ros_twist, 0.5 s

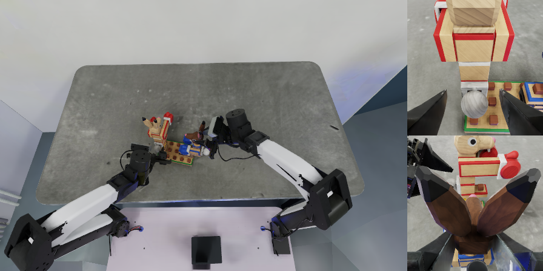R 297 6 186, 22 83 -51, 96 -27 -1, 34. L 290 179 118, 85 -16 -51, -18 -98 1, 55. Camera -90 -9 918, 48 0 -88, 0 -100 0

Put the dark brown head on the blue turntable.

right_twist: {linear: {x: 0.001, y: 0.000, z: -0.003}, angular: {x: -0.01, y: 0.00, z: 0.00}}
right_gripper: {position: 0.000}
left_twist: {linear: {x: 0.000, y: 0.000, z: 0.000}, angular: {x: 0.00, y: 0.00, z: 0.00}}
left_gripper: {position: 0.055}
